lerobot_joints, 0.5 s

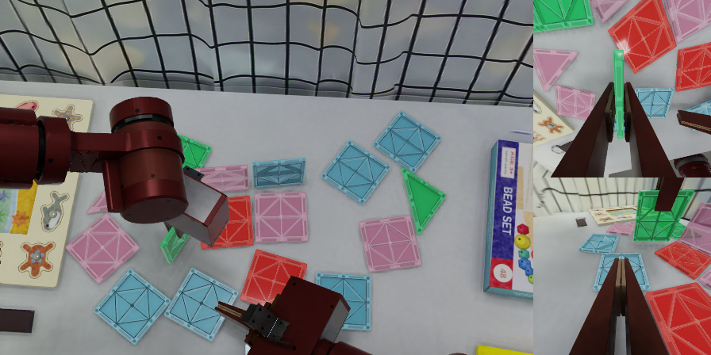R joints 127 -82 -127 -81 63 39 -51, 348 28 45, 40 82 -41, 90 -44 0, 0. L joints -40 105 -147 77 55 61 -49, 450 99 82, 1 0 -100, -44 -90 0, 6. Camera 149 -34 917, 41 2 -91, 6 -100 0
{"right_j1.pos": 127.0, "right_j2.pos": -82.0, "right_j3.pos": -127.5, "right_j4.pos": -81.4, "right_j5.pos": 63.1, "right_j6.pos": 39.0, "right_j7.pos": -50.8, "right_grip.pos": 0, "left_j1.pos": -40.3, "left_j2.pos": 104.6, "left_j3.pos": -147.0, "left_j4.pos": 76.5, "left_j5.pos": 55.3, "left_j6.pos": 61.4, "left_j7.pos": -49.1, "left_grip.pos": 8}

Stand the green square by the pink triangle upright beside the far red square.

{"right_j1.pos": 126.5, "right_j2.pos": -81.4, "right_j3.pos": -128.5, "right_j4.pos": -80.7, "right_j5.pos": 64.7, "right_j6.pos": 37.5, "right_j7.pos": -52.5, "right_grip.pos": 0, "left_j1.pos": -39.1, "left_j2.pos": 104.8, "left_j3.pos": -147.3, "left_j4.pos": 73.5, "left_j5.pos": 55.3, "left_j6.pos": 63.2, "left_j7.pos": -56.9, "left_grip.pos": 0}
